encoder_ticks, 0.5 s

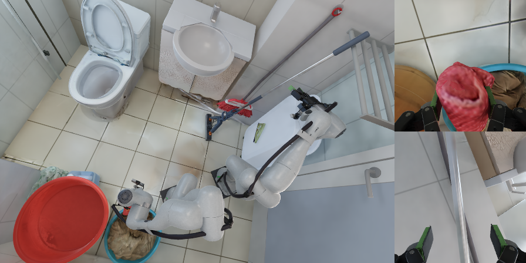R joints -53 -43 -10 -121 58 114 134, 317 -514 865, 95 -4 -31, 15 93 34, 88. L joints 44 -30 35 -170 30 141 95, 92 514 251, -2 0 -100, -68 -73 1, 65. Camera 27 414 1599, 26 -34 -90, -37 -90 24
1443,1554,1937,677,2705,3348,3578,88,2547,1706,2452,113,2393,3649,3126,65

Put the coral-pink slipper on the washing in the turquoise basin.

1444,1555,1937,677,2705,3350,3578,88,2635,1610,2552,127,2483,3583,3281,27
